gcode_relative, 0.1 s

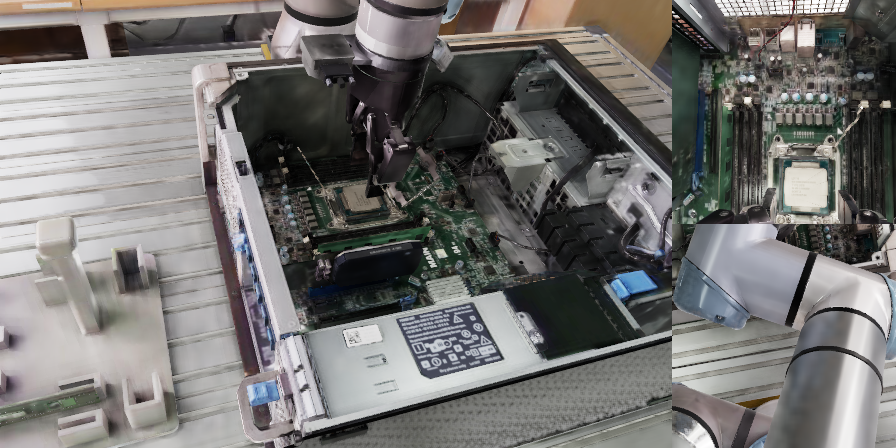R 327 -39 76, -1 0 -100, -100 1 1, 53. Camera 764 -267 510, -62 28 -73, 30 95 11

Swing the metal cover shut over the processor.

G91 G1 X0.0 Y0.0 Z0.0 A0.0 B0.0 C0.0 S52.8
